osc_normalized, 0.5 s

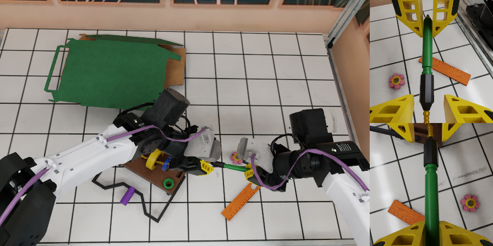R 222 -198 148, 16 53 -83, 96 -29 1, 11. L 246 -107 144, -22 -81 -55, -96 29 -3, 28. Camera 1 -4 859, 44 -5 -90, -3 -100 5

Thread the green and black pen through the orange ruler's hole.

[0.000, 0.000, 0.000, 0.000, 0.000, 0.000, 1.00, -0.015, -0.054, -0.039, 0.000, 0.000, 0.000, 0.40]
